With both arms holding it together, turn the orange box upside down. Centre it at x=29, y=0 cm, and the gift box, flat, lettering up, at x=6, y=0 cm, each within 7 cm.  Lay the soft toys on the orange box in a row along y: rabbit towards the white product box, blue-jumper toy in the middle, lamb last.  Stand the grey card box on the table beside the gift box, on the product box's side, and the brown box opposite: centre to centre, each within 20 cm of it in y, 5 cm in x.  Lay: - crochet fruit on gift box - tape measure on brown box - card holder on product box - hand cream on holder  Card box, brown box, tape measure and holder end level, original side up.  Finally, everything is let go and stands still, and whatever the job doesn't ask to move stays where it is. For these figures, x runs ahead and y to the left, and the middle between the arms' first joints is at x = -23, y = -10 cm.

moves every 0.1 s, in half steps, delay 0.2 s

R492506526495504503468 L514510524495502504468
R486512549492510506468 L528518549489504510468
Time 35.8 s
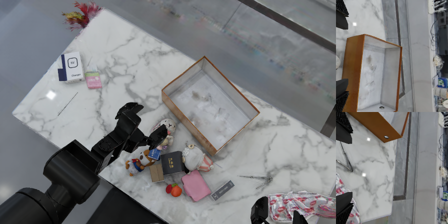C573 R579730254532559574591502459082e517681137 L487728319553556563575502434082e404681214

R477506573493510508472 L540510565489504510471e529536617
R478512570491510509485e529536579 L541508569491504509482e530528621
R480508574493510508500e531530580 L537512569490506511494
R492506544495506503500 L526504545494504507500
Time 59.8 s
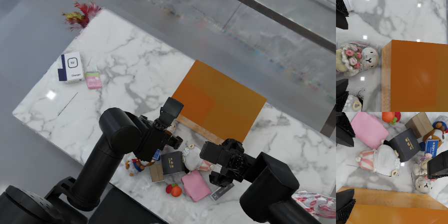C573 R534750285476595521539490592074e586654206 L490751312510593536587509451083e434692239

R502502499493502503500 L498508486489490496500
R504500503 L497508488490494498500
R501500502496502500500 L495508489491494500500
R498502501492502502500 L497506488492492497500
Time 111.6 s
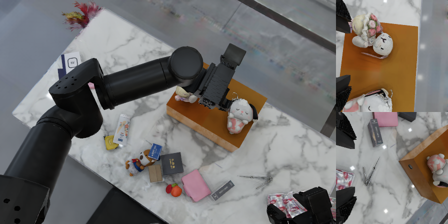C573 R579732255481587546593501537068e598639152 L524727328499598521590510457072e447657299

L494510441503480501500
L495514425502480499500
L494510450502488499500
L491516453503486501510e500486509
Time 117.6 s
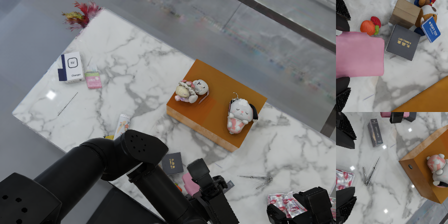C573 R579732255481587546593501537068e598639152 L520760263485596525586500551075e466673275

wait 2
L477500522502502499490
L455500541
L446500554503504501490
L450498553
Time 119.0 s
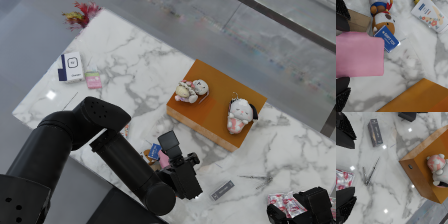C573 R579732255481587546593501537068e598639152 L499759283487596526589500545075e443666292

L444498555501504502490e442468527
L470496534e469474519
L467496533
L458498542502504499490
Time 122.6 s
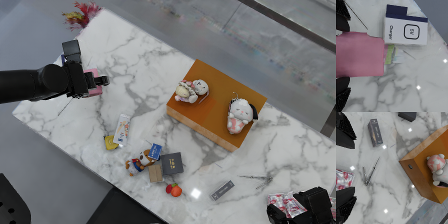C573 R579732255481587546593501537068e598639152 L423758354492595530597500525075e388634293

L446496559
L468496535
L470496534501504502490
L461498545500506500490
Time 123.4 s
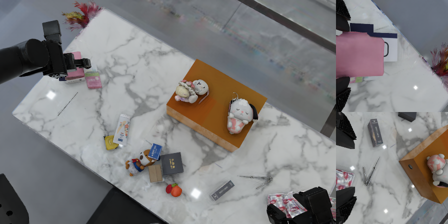C573 R579732255481587546593501537068e598639152 L406757370493595531598500521075e392636295

L455528537e546546514
L467520520499502503490e531534505
L492526506500502500490
L501530502
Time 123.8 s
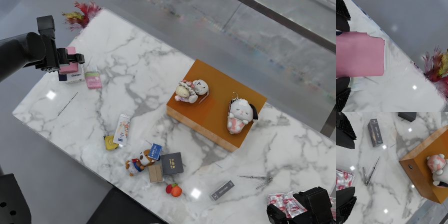C573 R579732255481587546593501537068e598639152 L399761377494595531598500518075e399641298

L501532497
L496528497498502501490
L496522497
L497518499
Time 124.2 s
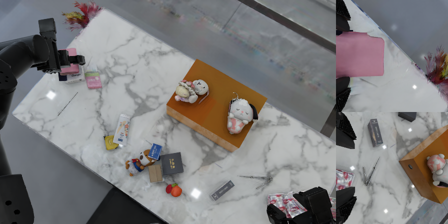C573 R579732255481587546593501537068e598639152 L399767378495595532599500517075e405647299

L497516499
L498516496e514516498
L498516496e518518496
L498516496e518520496
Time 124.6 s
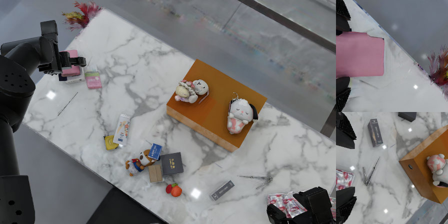C573 R579732255481587546593501537068e598639152 L399770378495595531599500517075e411651299

L498510496501502502514e505510496
L497502499501502502508e488496499
L498500496498502501506
hold
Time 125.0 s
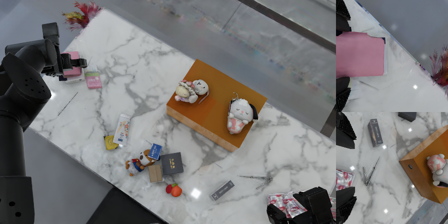C573 R579732255481587546593501537068e598639152 L399772378495595532599500516077e415654299

hold
hold
hold
hold
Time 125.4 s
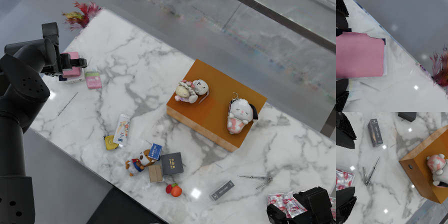C573 R579732255481587546593501537068e598639153 L399772378494595532599501516082e413653298

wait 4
R471506505498502501494 L500472496
R443514509497504499494 L500444491
R447508510498500501491 L500446500
R450510506498500501493 L514454491503500496480
R444514509497504499500 L523452474502502499480
R421516511496504502500 L518440474502502499483
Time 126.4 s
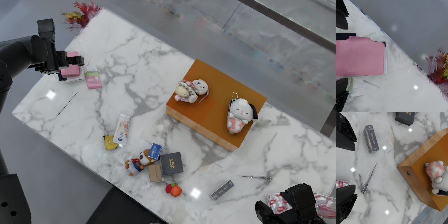C573 R571734256482588545594501535061e597644156 L399764375494595531599501516081e400642298

R448510507 L516458483501502497491
R451508508498502501500 L526482476501504497500
R443514509 L537498456500506500500
R424516512498502501500e466562531 L547502445500508500500
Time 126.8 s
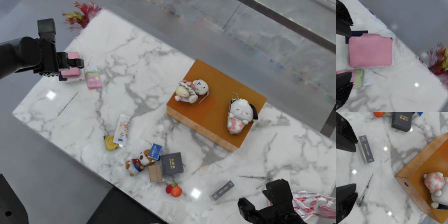C573 R560737258484589544595501532058e595651161 L403756370495595532599500514063e390634294

R449512504e472548520 L530502459500506500500
R448510507496502502500 L528502460500506500500
R443514509496506497500 L531504452501506502500
R424516512496504502500 L541508441498508501500
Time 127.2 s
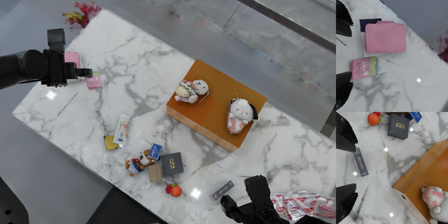C573 R548740259485589542595501531058e590661166 L411756362498594533600500509063e386632292

R452512505 L526506457
R454514506497502499500 L525504459500506500500
R442518508496504497500 L532504452501506502500
R420518505495504503500 L540508439498508501500
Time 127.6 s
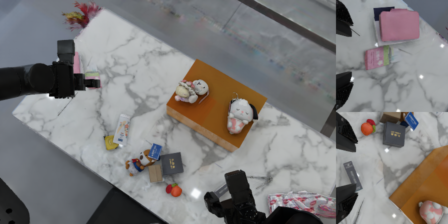C573 R537742262487590541596501528058e583669172 L419757353499594533600500504063e384631290

R450514502 L528504456500506500500
R451514503496502500500 L522504458500504500500
R442518508496504497500e464524531 L532506450500506500500
R422520508496502502500e456526534 L542508440498508501500
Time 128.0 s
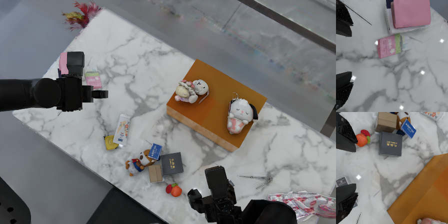C573 R525745263489591540597501525058e574677177 L427757344501594534600499499063e382631289

R453514504 L528506456498506501500
R452512505497504499500 L531504459498506501500e497514495
R441518506495506498500 L534504451501506502500e499516494
R418518505495502503500 L547506440500508500500
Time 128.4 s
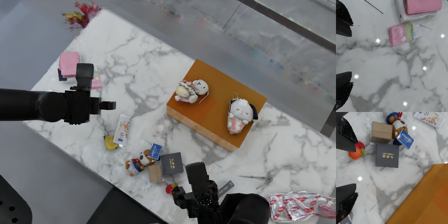C573 R514747265491592538597501523058e567681183 L434758335502594533600500494063e382632289

R451514503 L530506457498506501500
R453514503496502500500 L530506459498506501500
R452516505497504499500 L530504459500506500500
R444512504496504502500e469506523 L533506453499506498500
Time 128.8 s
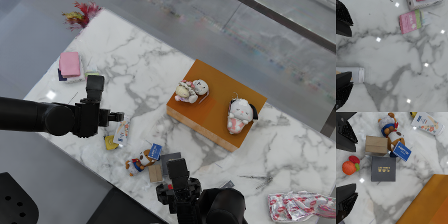C573 R502750267492593536598501520058e557685187 L441759326503594534599500490063e383635288

R461512501e479502521 L520506464500504500500
R470508507 L517504470
R476506505 L513502476498504501500
R479506503499502498500 L511502481
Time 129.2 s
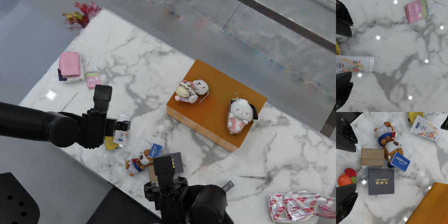C573 R492753268492594534598502518058e551687191 L447759319505594534599499486063e384637289

R483506501 L508504483
R484506499e501496515 L508502485
R485504501e506494517 L508502483501502502500
R489502505 L507502486
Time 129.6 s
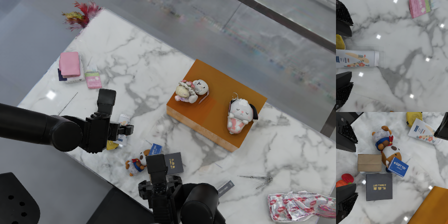C573 R488754268493594534599501517058e548687193 L450760316506594534599499484063e385638289

R486502504497500499500 L506504484
R492502502 L502502490
L501502493
L498502496
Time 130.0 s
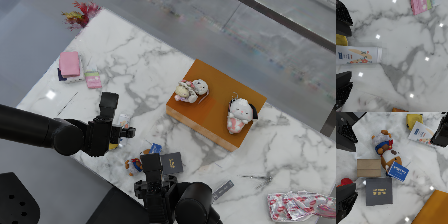C573 R485754269493594533599501517058e547687195 L452760314506594534599500484063e386639289

L496500497
L496500497
L496500497
L495502498
L495502498
L495500498
L496500497
L496500497
L495500498
L495502498
L496502500
L497522508
L501542515
R498524510 L501552515
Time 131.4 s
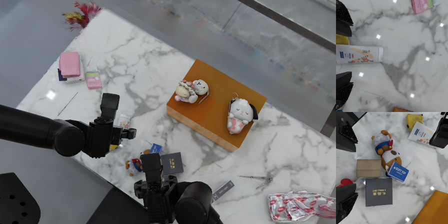C573 R485754269493594533599501517058e547686196 L452760314506594534599500483063e387640290

R498550519 L499554516
R495560518 L499552516
R497558517 L498550514
R496552515e497492521 L498544510
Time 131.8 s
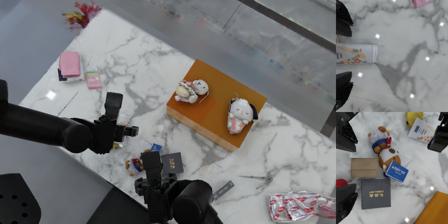C573 R485761271493594533599501517058e546686198 L453770318506594534599500483063e392646291

R496548515 L497540508
R498526510502500499460 L497524504498500501460
R498508501500502500460 L495510498498500501460
R497500499501500502460 L496504495498500501460
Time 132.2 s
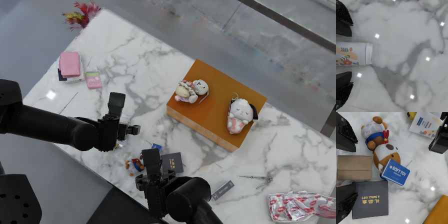C573 R485771275494594533599501517054e545685201 L454778321506594534599500483060e396650292

R496500497500500500460 L496502495498500501460
R496500497500500500460 L496502497498500501460
R495500498499500503460 L496502497498500501460
R495478498 L496480497
